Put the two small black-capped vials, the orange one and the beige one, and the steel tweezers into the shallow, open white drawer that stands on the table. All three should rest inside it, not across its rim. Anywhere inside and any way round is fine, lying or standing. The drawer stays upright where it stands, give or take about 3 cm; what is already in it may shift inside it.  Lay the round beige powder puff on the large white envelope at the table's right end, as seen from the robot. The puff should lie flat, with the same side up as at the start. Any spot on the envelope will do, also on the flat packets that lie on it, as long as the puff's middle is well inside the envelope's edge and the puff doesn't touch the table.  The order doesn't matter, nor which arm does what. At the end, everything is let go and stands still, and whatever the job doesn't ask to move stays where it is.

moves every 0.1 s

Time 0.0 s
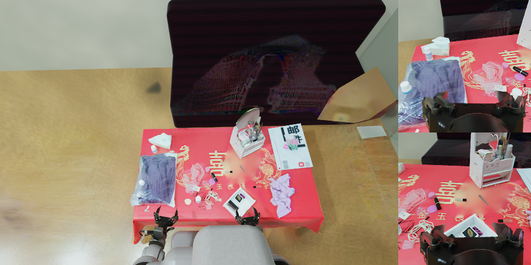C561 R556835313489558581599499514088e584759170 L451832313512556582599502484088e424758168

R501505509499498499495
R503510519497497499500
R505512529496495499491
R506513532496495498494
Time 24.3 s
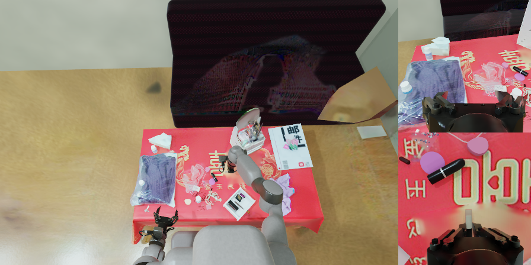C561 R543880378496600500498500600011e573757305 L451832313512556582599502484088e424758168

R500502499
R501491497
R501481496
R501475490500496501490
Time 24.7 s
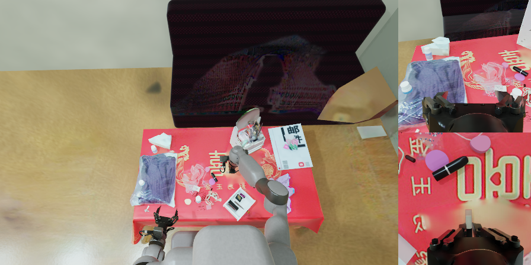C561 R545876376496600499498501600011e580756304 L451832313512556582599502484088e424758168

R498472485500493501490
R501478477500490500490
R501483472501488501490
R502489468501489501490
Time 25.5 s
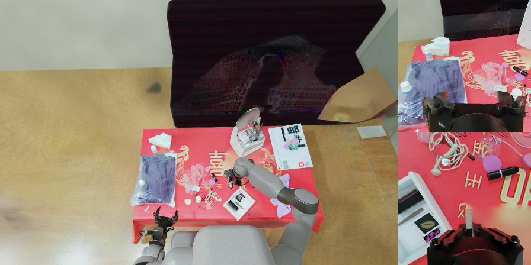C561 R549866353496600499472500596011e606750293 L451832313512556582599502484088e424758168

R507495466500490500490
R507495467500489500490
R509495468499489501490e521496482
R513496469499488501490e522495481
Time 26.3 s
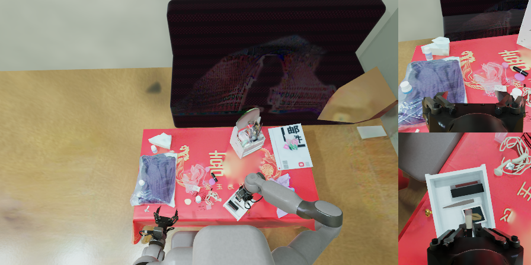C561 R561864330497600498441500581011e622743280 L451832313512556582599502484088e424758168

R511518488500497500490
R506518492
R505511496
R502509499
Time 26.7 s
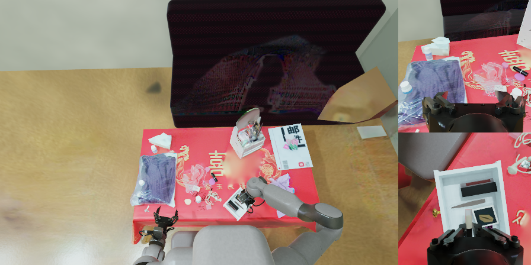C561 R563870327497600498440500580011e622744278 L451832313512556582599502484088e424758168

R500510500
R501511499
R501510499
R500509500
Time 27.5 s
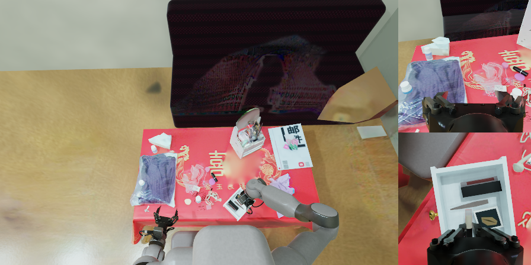C561 R564876326497600498440500580011e620747279 L451832313512556582599502484088e424758168

R500502500
hold
hold
hold
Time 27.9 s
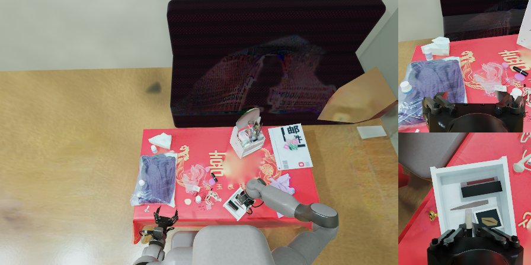C561 R564877326497600497440500580011e620747279 L451832313512556582599502484088e424758168

hold
hold
hold
hold
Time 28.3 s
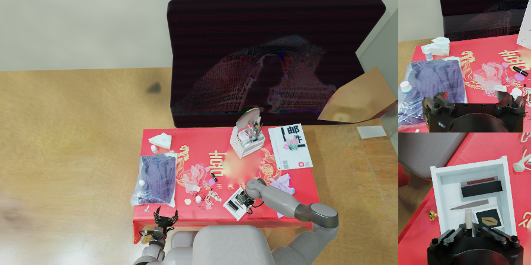C561 R564877326497600498440500580011e620747279 L451832313512556582599502484088e424758168

hold
hold
R499499500500499500514
R499499500500499500510
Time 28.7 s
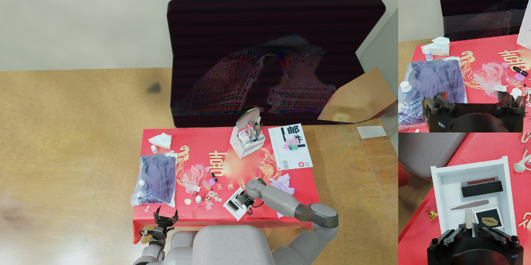C561 R564877326497600497439500579016e620747278 L451832313512556582599502484088e424758168

R500488501500500500507
R501477501
R505471509500501501500
R508470514500502501500
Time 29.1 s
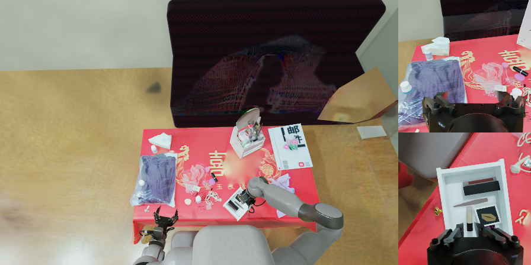C561 R565869327497600496440501580020e623744277 L451832313512556582599502484088e424758168

R515478521500509503500
R519487524499515505500
R526498527498517504505
R526504528499515503505
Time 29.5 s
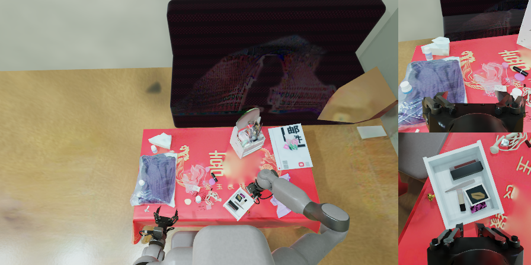C561 R573865336490599496456499590022e625741276 L451832313512556582599502484088e424758168

R526507526499514503506
R526508524498514504500
R517505516499509502500
R515504514499508501500e496508500
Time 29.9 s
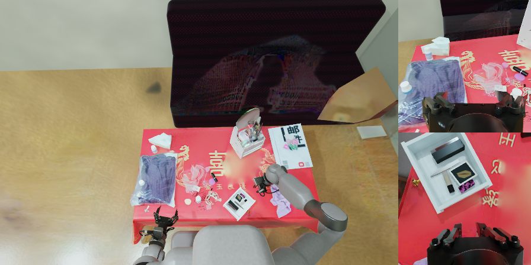C561 R582868343485599496470499595026e624743277 L451832313512556582599502484088e424758168

R512505514499508503500e494510501
R516505516499509502500
R512503510499505501500
R506501508499504501505
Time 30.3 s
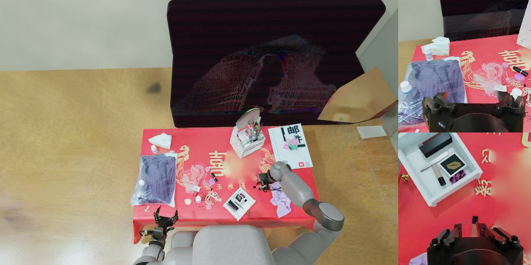C561 R586870347482598496479500598027e622745278 L451832313512556582599502484088e424758168

R507501509500505501505
R508501509500505501500
R507501508500504501500
R505501506500503501500
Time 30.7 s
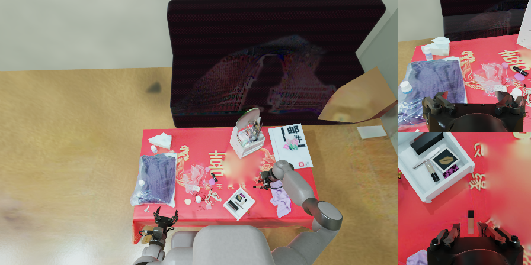C561 R589870350480598497484500599031e620746279 L451832313512556582599502484088e424758168

R504501506500503501500
R505501506499503501500
R504501506499503501500
R503499505
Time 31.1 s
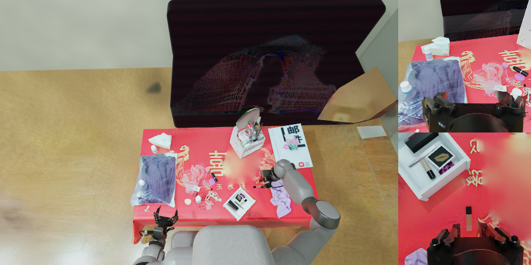C561 R591871351479598496488501599031e619747280 L451832313512556582599502484088e424758168

R501498503
R499497502
R499497502
R499498503
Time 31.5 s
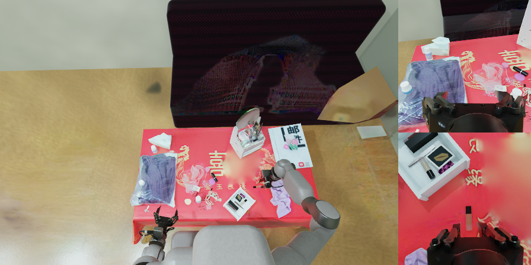C561 R591871352479598496488501599031e619747280 L451832313512556582599502484088e424758168

R500498503
R499498502
R499497502
R499497502
R499498503
R499498503
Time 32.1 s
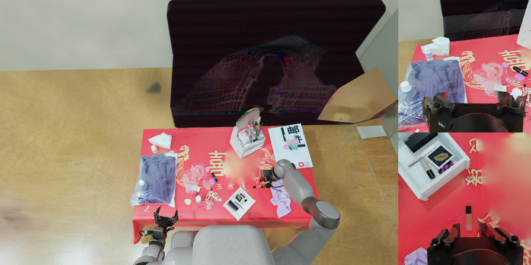C561 R591871352479598496488501599031e619747280 L451832313512556582599502484088e424758168

R500497502
R500497502
R499497502
R499498503
R499498503
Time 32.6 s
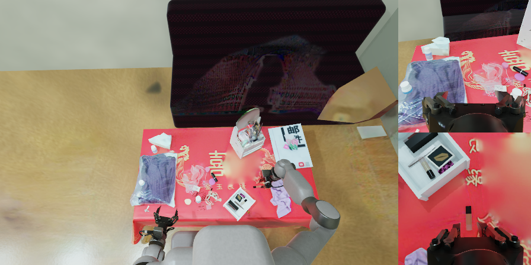C561 R591871352479598496488501599031e619747280 L451832313512556582599502484088e424758168

R500498503
R499497502
R499497502
R499497502
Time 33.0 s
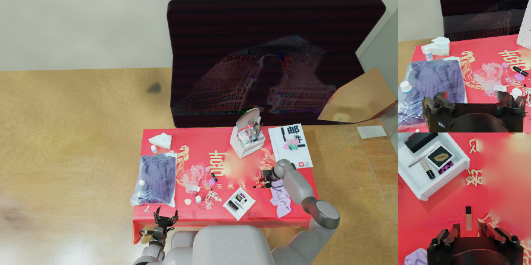C561 R591871352479598496488501599031e619747280 L451832313512556582599502484088e424758168

R500498503
R500498503
R500498502
R499498501
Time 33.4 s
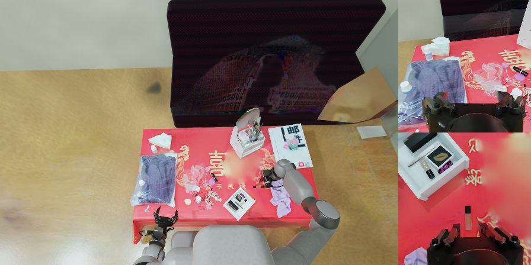C561 R591871352479598496488501599031e619747280 L451832313512556582599502484088e424758168

R499498502
R500499502
R500499502
R499498502
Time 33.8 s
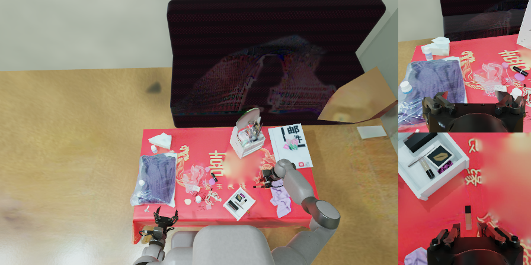C561 R591871352479598496488501599031e619747280 L451832313512556582599502484088e424758168

R499498502
R496506501
R494513500500499501500
R494516498
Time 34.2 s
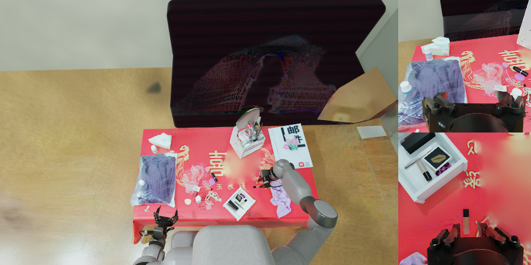C561 R589874353478598497487500599031e617749281 L451832313512556582599502484088e424758168

R499514496
R500508498500499499500
R499507498
R499508499
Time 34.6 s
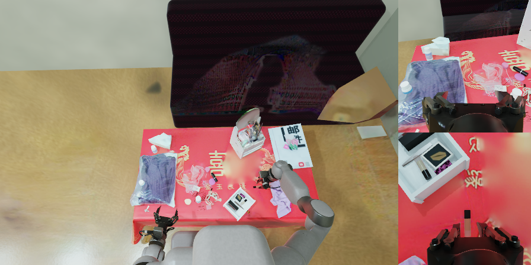C561 R588877352479598497486500599031e616750282 L451832313512556582599502484088e424758168

R499509498
R500508498
R499508498
R500506499
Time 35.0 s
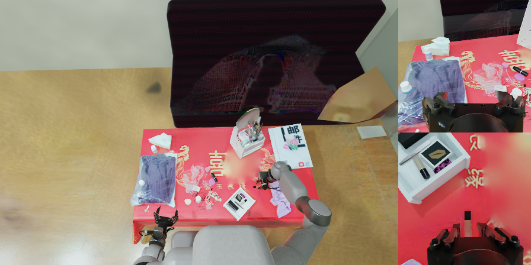C561 R588880352479598497486500599031e614752282 L451832313512556582599502484088e424758168

R500504498500500500469
R501502499500500500469
R501501499500500500480
R501501499500500500490
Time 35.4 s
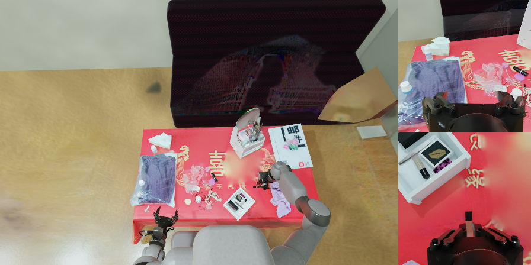C561 R588880352479598497486500599011e614752282 L451832313512556582599502484088e424758168

R501501499500500500490
R501501499500500500490
hold
hold
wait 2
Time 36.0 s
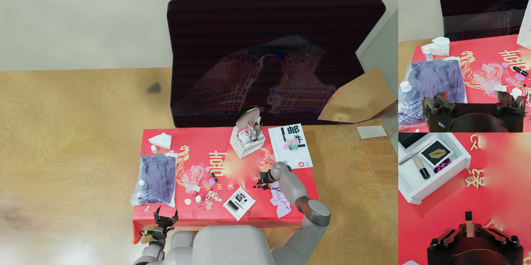C561 R588881352478598497486500599011e614752282 L451832313512556582599502484088e424758168

hold
hold
hold
hold
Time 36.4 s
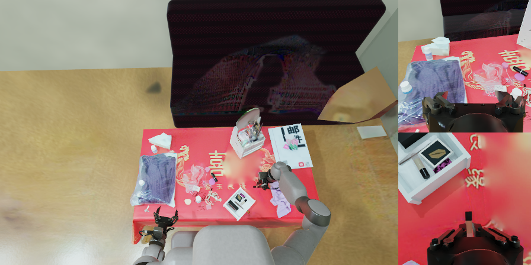C561 R588881352478598497486500599011e614752282 L451832313512556582599502484088e424758168

hold
hold
R500490499
R499479499
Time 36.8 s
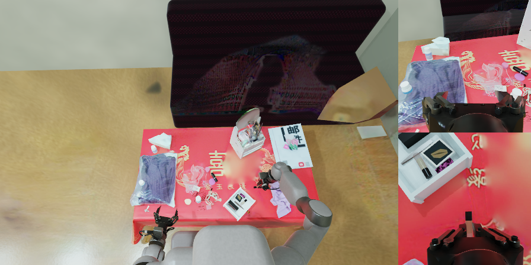C561 R589879351479598496487501599011e616751281 L451832313512556582599502484088e424758168

R493470497
R485465497
R479471492500507501490
R476478491500515501490
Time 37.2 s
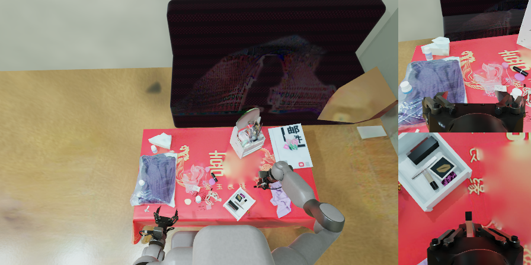C561 R585868348480598498496501600011e623746276 L451832313512556582599502484088e424758168

R472485484501517501490
R470489479500517501490
R467492477500517502490
R466493479500517502490
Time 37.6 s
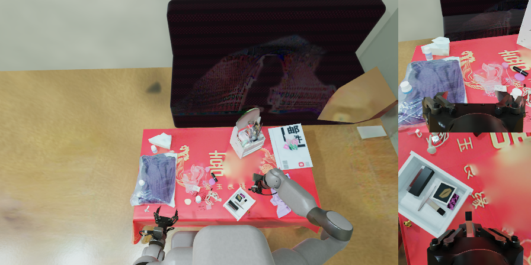C561 R575864341480598504523500597011e627745269 L451832313512556582599502484088e424758168

R468494477500516501490
R467493478500516501490
R468495477500516501490
R469496478500517501490
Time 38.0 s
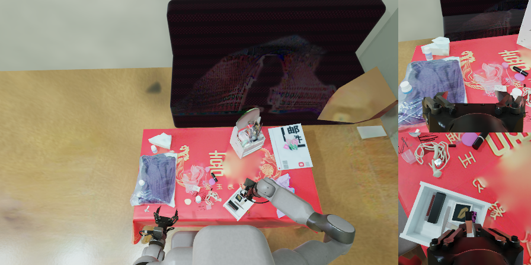C561 R561863333479597509547501589011e628743267 L451832313512556582599502484088e424758168

R479499480500518498490e497458540
R481503479499520498490e493480526
R482511481499513499490
R483514488500505500490
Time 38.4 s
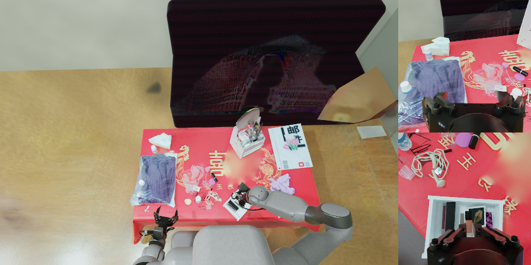C561 R554866327484598513565500576011e626736277 L451832313512556582599502484088e424758168

R488514492500503500490
R493512496e491499513
R496511500e491494517
R500508503
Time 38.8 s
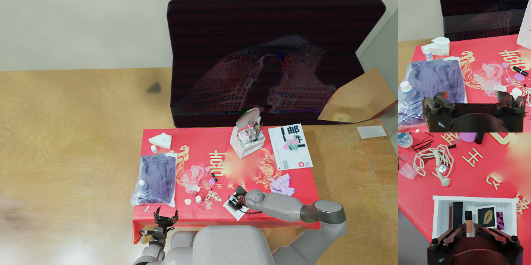C561 R552872325484598513567501574011e623738281 L451832313512556582599502484088e424758168

R499506503
R498506501
R498507500e492494513
R499508499e491492515
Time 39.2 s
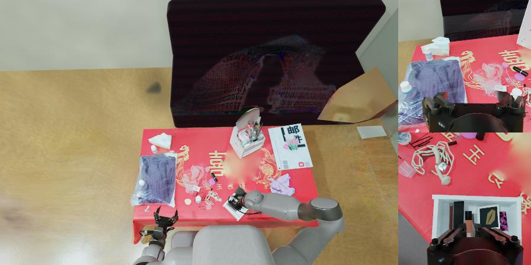C561 R551875324484598513567501574011e621738284 L451832313512556582599502484088e424758168

R500505503
R500502503
R498499502
R498499501
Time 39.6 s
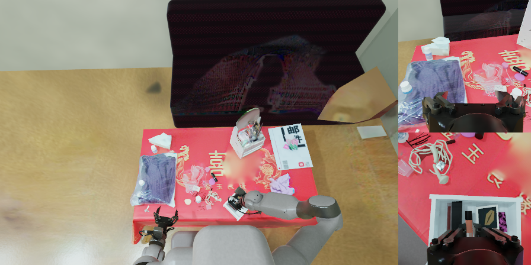C561 R552876325484598514567500574011e620737286 L451832313512556582599502484088e424758168

R498499501
R498498501
R498498501
R498499501
R498499501
R498499501
R498499501
R498498501
R498499501
R499499501
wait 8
R500499500500500500514 L489500498
R500498500500500500509 L478500497
R498488499500500500507 L466501495
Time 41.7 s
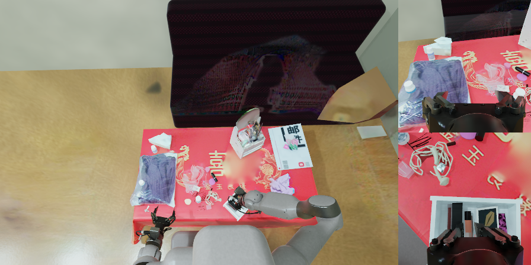C561 R551875325484598514567501574019e620736286 L446832313513555582599501484088e422756168

R497478499e503481505 L463501494
R486474497502503502500e502483506 L461502493
R478476494504505502500 L461502493
R471485485503506503506 L461502493
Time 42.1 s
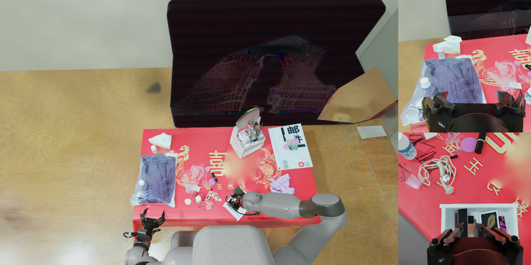C561 R546866324484597518571499570020e621732287 L432832311513555582599501484088e417752167

R466490485504508504506 L461501493
R464497483504508503508 L475501496
R463500483504507503505e485519508 L490501498
R464500484504507503506e483520507
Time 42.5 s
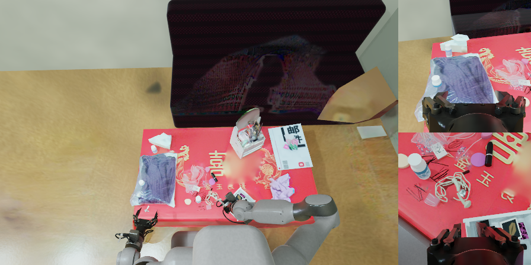C561 R532864320483595528579497561029e617739288 L424832310512556582599502484088e415750167

R467501483504507503500
R465501482503507503505
R465501484502507503500
R464500487503506503505
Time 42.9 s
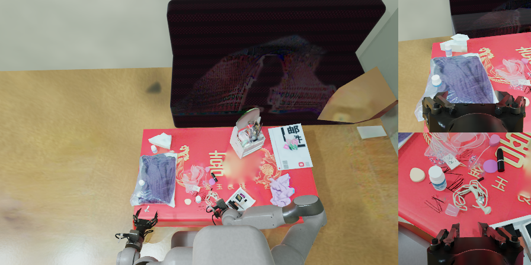C561 R518864316483592535586496552034e609749289 L424832310512556582599502484088e415750167

R465501488503507503500
R465501489503507503506e476534492
R466502491504508502505e474535490
R465502493504509503507
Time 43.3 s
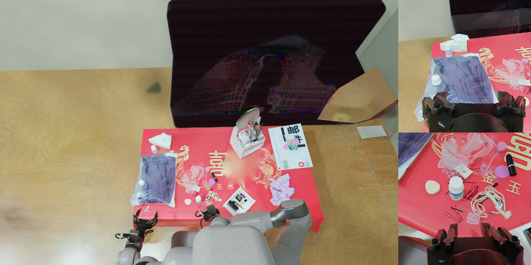C561 R504864313484589542591497541040e599762288 L424832310512556582599502484088e415749167

R464501495505509503505
R466501501506510503507
R465502502505511504505
R468503509505511503507
